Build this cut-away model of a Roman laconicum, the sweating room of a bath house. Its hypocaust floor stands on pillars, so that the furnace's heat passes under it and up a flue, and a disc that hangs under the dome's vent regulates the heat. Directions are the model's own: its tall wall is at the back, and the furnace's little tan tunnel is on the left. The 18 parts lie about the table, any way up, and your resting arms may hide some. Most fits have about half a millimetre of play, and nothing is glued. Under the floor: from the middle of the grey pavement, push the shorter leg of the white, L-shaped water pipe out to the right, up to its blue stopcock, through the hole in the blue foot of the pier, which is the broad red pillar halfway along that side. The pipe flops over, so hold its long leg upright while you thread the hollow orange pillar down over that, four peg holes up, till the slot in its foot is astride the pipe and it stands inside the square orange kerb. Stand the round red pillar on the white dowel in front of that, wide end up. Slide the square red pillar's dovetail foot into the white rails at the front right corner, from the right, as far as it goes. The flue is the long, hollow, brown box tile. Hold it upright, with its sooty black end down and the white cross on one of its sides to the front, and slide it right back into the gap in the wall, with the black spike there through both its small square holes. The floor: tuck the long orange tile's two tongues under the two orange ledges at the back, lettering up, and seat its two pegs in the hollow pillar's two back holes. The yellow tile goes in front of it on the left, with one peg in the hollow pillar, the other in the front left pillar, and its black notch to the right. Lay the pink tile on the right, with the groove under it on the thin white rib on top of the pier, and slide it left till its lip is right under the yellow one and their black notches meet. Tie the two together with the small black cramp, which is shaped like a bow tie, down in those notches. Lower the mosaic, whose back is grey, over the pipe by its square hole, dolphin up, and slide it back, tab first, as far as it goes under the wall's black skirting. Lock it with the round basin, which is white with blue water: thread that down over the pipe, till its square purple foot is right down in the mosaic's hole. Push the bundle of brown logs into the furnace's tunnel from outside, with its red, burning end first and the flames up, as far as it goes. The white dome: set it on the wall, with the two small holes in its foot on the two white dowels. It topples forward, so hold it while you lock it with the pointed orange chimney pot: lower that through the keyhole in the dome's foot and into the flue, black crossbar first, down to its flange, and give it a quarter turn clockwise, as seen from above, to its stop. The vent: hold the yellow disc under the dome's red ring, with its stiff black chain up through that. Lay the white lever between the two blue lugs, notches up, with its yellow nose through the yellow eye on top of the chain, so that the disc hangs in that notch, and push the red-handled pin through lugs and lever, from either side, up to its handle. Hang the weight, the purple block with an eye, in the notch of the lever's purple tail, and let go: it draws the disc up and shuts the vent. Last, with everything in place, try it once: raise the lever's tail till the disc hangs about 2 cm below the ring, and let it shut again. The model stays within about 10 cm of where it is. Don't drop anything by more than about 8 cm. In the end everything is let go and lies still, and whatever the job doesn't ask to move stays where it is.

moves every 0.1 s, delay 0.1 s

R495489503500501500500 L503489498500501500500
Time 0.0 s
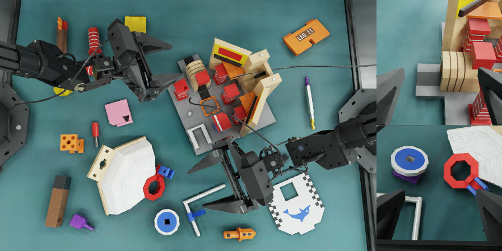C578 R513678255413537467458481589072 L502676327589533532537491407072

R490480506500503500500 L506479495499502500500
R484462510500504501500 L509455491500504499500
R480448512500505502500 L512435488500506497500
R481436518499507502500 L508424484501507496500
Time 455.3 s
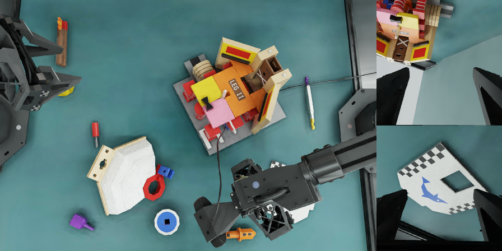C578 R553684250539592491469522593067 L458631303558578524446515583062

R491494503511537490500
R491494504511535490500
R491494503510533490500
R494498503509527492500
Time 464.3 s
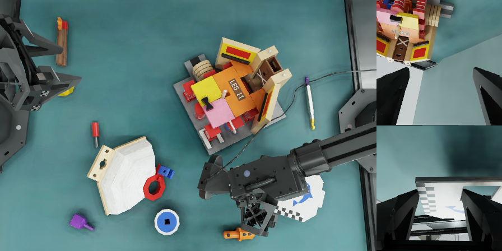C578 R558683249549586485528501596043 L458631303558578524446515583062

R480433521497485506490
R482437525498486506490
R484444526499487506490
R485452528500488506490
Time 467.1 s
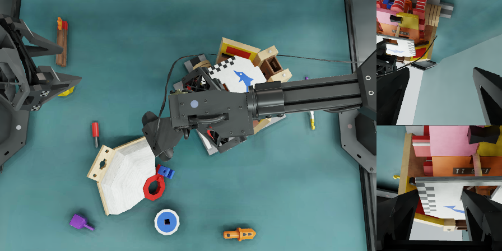C578 R531664295545587522455500589043 L458631303558578524446515583062

R499503504
R499502505
R499502504
R500501504
R500501504
R500501504
R500501504
R499501504
R499500503
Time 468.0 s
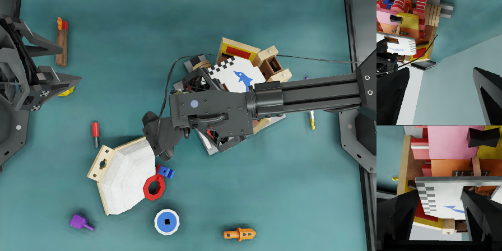C578 R531665296545587522455500589043 L458631303558578524446515583062

R499500502
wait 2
R501504502501501499490
R502506503
R503508504502501499490
R503509503
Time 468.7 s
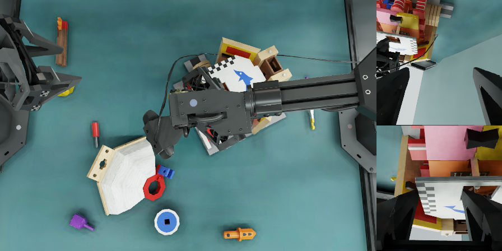C578 R532666297546586523455500589043 L458631303558578524446515583062

R502509501
R501509501
R501507500
R501506500
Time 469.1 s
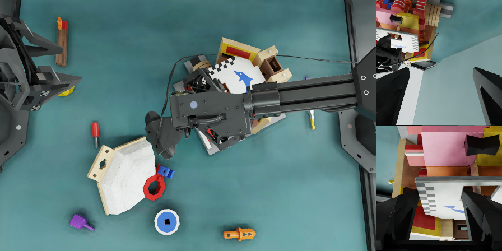C578 R532669297546586524455499589043 L458631303558578524446515583062

R501504500
hold
hold
hold
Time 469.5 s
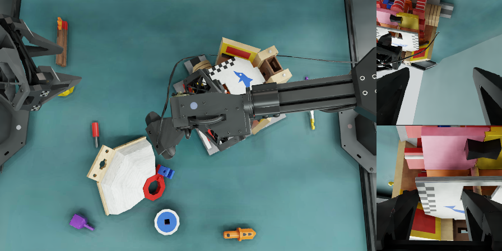C578 R532670297546586524455499589043 L458631303558578524446515583062

hold
hold
hold
hold
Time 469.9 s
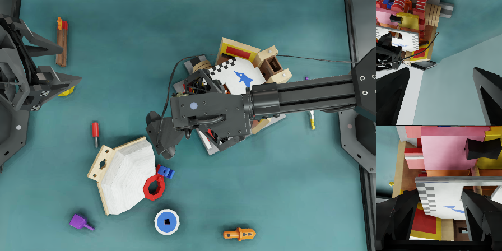C578 R532670297546586524456499590043 L458631303558578524446515583062

R500502500
R499503500499500500490
R499504500
R500505500
R500505500
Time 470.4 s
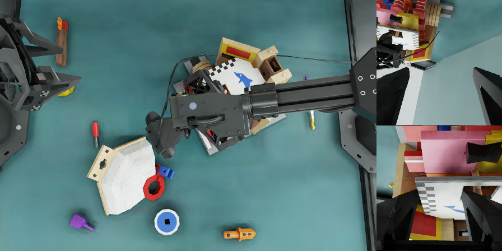C578 R532671297546586523456499590043 L458631303558578524446515583062

R500505500
R500505500
R500505501
R500505500
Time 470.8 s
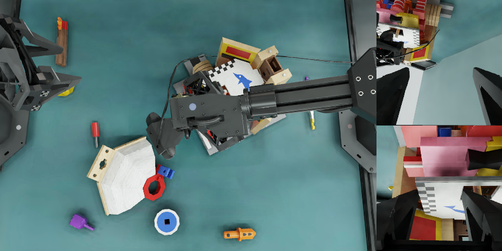C578 R532673297546586523456499590043 L458631303558578524446515583062

R500506500
R500505500
R501505500
R500505500
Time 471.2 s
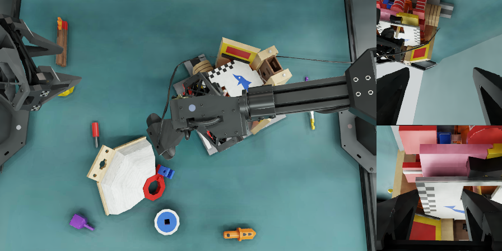C578 R532675297546586523456499590043 L458631303558578524446515583062

R500506500
R500506500
R500505500
R500504500
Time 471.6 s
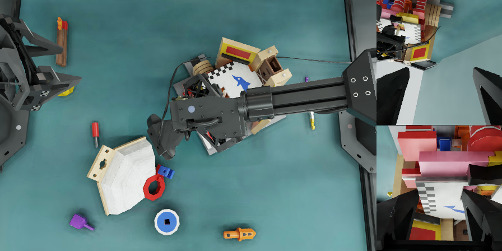C578 R532677297546586523456499590043 L458631303558578524446515583062

R500503500
R500503500
R500500500
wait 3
R501499500
R501498500
R501497500
R501499500
R502498501
R504498502
R504499502
R503498501
R502498501
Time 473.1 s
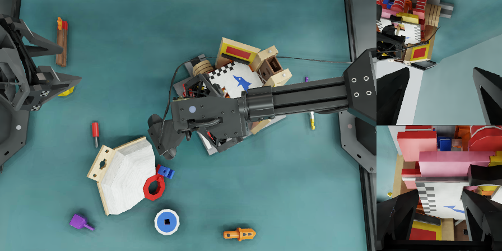C578 R533677298546586523456499590043 L458631303558578524446515583062

R502498502
R502498501
R501498501
R502499501
R502498501
R501498501
R501498501500500501514
R502499502500500501506
R502498501
R500498501
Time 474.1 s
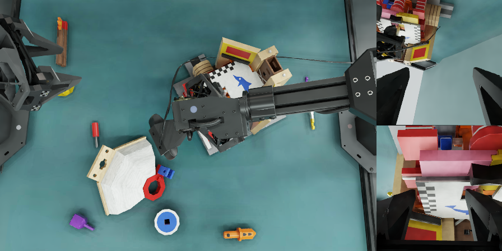C578 R533677298546586524456499590049 L458631303558578524446515583062

R500498500
R500498500
R500498500
R496490499
R491482495
R485477496497500504500
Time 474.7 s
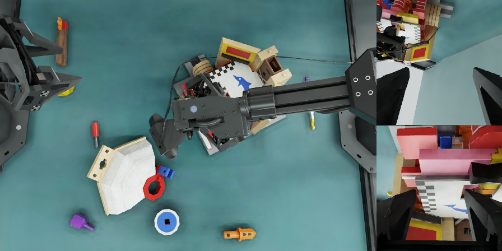C578 R533675298546585523457499590048 L458631303558578524446515583062

R481478497495499507500
R480481501493498513500
R480484506491499518500
R477485510489499525489
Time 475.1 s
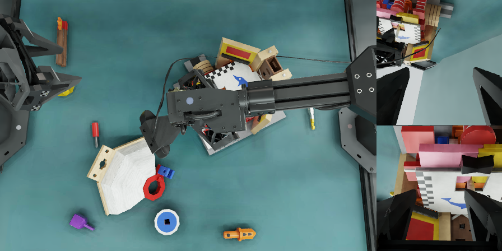C578 R527671297537591517456502590048 L458631303558578524446515583062

R477487512489499527489
R480496510491499523494
R484504507494499519500
R490502502496499511500
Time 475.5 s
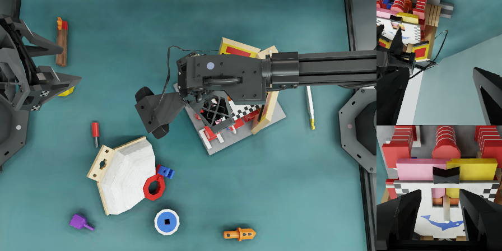C578 R520672301513599506456500590038 L458631303558578524446515583062

R495497500498499506500
R497492499499499504500
R498492499500499503500
R497491499500499503500
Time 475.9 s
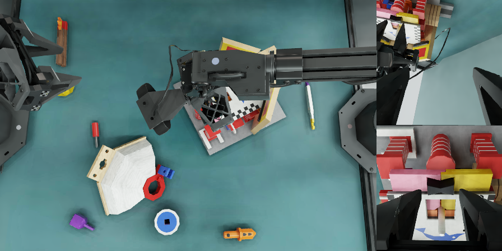C578 R520674302510599504455500589038 L458631303558578524446515583062

R498491499500499503500
R498491499500499503500
R498491499500499503500
R498491499500499503500
R497491499500499503500
R498492499500499503500
R498491499500499503500
R498491499500499503500
R498491499
R498491499
R497491499
R497491499
R498491499500499503500
R498492498
R498492499
R498491499
R498491499
R498493499
R498495499
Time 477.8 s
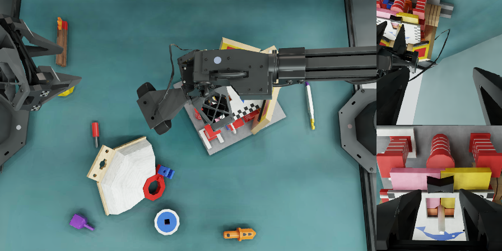C578 R520673302509600505455500589038 L458631303558578524446515583062

R498495499
R499499499
R499502499
R498504499
R499505500
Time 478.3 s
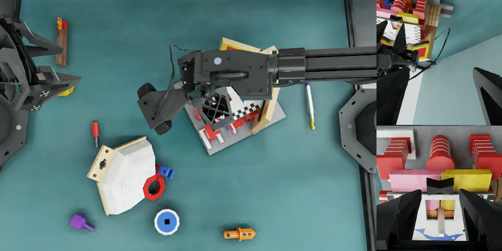C578 R519674302508600505455500589038 L458631303558578524446515583062

R499503500
R499504500
R499506500
R499505500
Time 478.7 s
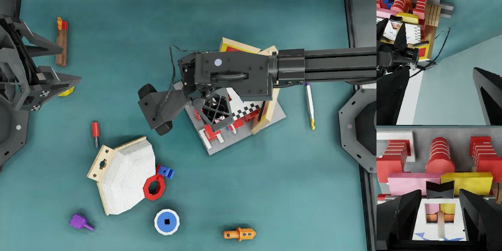C578 R519675302507600505455499589038 L458631303558578524446515583062

R499503499
R499502499
hold
R499502499
R499502499
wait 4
R502499501500500501500
R504497502
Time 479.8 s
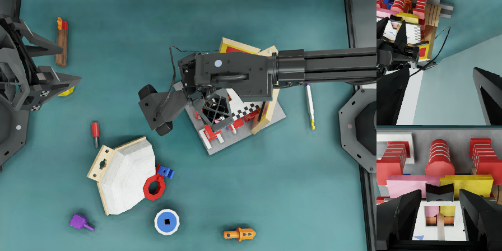C578 R519676302507600505455499589038 L458631303558578524446515583062

R504496502
R504494503
R505493504
R506494505
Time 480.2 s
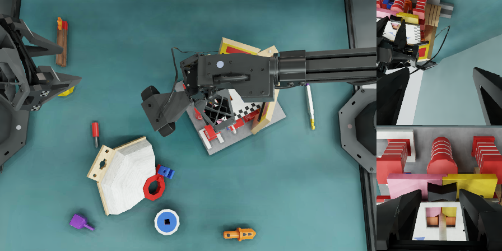C578 R521677302507600505454499589038 L458631303558578524446515583062

R506494506
R505494505
R505495505
R505495505
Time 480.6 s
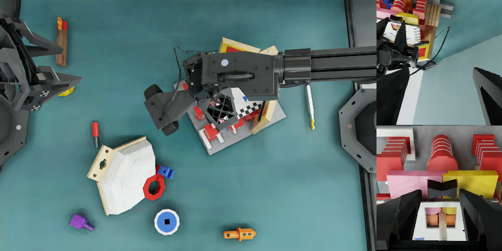C578 R521677302506600504454499589037 L458631303558578524446515583062

R505495505
R500500500
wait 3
R497494499
R492486495500500500500
R489478489499498502534
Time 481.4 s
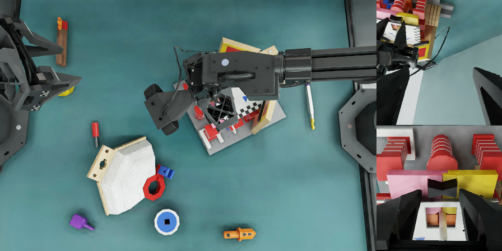C578 R521675302507600504455499589037 L458631303558578524446515583062

R487474482498497505534
R482479467495495509520
R478484456493493513500
R474489443491491516500
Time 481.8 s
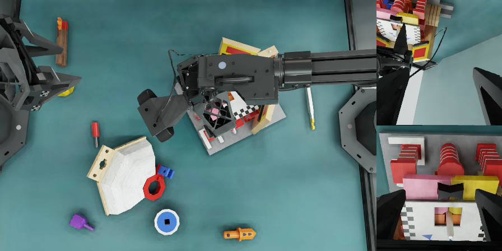C578 R517672294501600500451501587070 L458631303558578524446515583062

R473494436490491518500
R477500430489491519500
R481504428488492518500
R485503429488493518500
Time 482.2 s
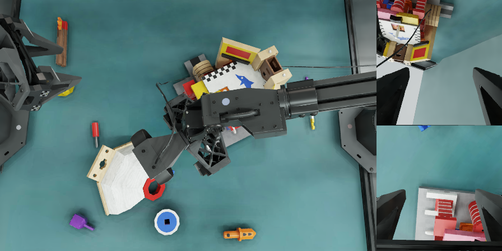C578 R509674272482598487443500582070 L458631303558578524446515583062

R488502431488495518500
R492501439489496516500
R495499446490497514500
R494500461493498510500
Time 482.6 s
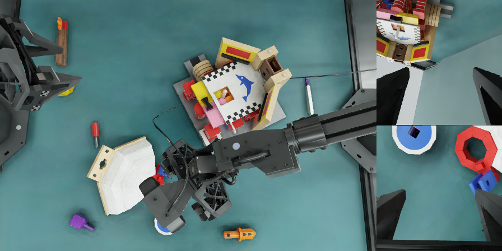C578 R506678250467591474439500579070 L458631303558578524446515583062

R494503472495499507500
R492508482497500505500
R493515487
R496510492
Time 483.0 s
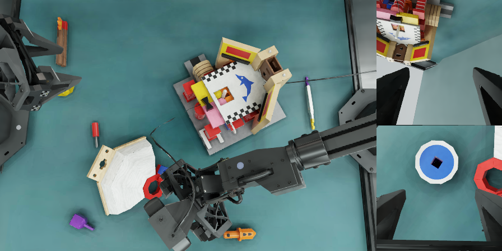C578 R503681243462588471438499579070 L458631303558578524446515583062

R498504494
R499499495
R499498495
R499498495
R499498495
R499498495
R499498495
R499499495
R500499495
R500498496
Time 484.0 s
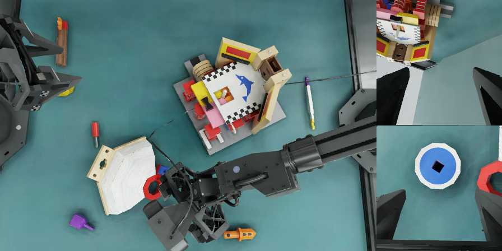C578 R503682242461587470438499579070 L458631303558578524446515583062

R500498498
R499498499
R499498499
R499498499
R499498499
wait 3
R499498500
R499498500
hold
hold
R500498500
R499498500
R495506496499501500500
R491513493499503499500
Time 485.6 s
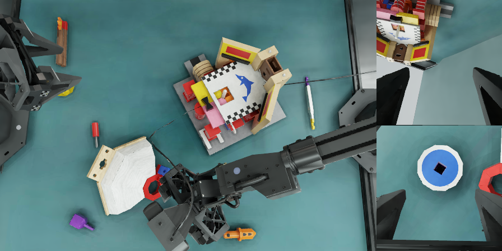C578 R503683242461587470438500579070 L458631303558578524446515583062

R492511493
R493510492
R492508494499502501500
R492508494
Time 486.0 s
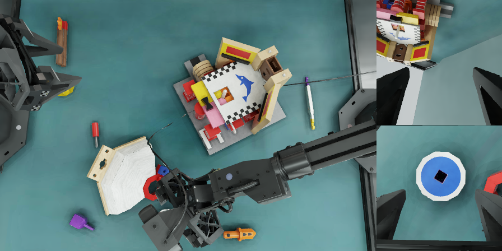C578 R501687240461587471440501580070 L458631303558578524446515583062

R494506494
R495505495
R495505496
R494505496
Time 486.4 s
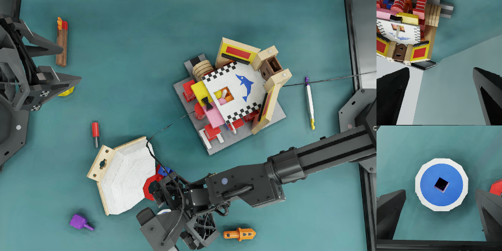C578 R499690239461587471440500580070 L458631303558578524446515583062

R495503496
R495502496
R496501496
R496500497
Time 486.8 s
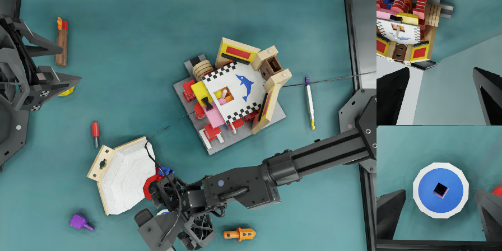C578 R498692238461587471441500580070 L458631303558578524446515583062

R497499498
R498499498
R498498497
R499499499
R498497498
R498497498
R498497497
R498497498
R499498498
R498497499
R498497498
R498497498
R498497498
R498497498
R498497498
R498498499
R499498498
R498498498
R499498498
R498498498
R498497498
R499498498
R498497498
R499498498
R499498499499500500460
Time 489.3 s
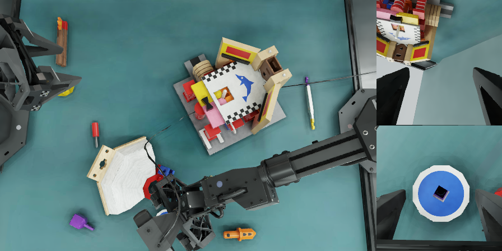C578 R498693238461587471441500580070 L458631303558578524446515583062

R499497498499501500460
R498497499499500500460
R499498499500500500460
R498497500500501500460
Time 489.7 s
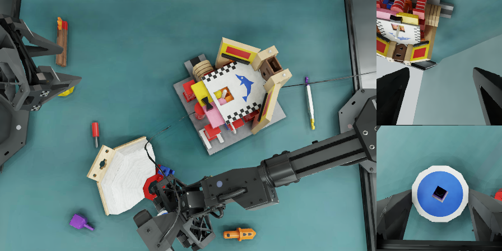C578 R498693238461587470441501581053 L458631303558578524446515583062

R499498500500500500460
R499489500
R499478500
R499468503500502500490
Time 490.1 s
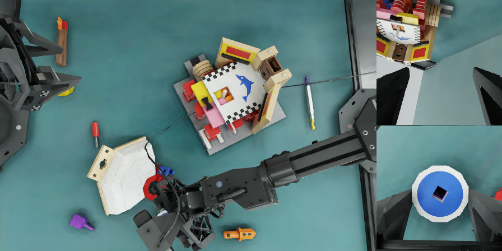C578 R499693238463588471440502580053 L458631303558578524446515583062

R498458506499504501490
R500450519499509501490
R502447532499514501490
R506449548500519500490
